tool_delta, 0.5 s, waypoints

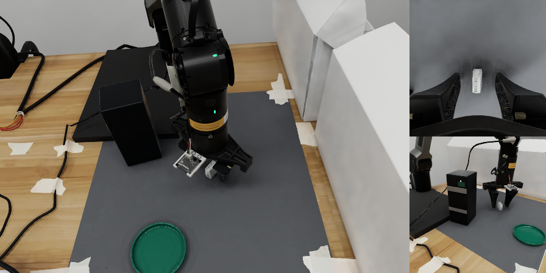R -25 427 286, -1 100 3, 79 3 -61, 46. Camera 450, -7 77 64, 100 9 0

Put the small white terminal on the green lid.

R501500504499499500499
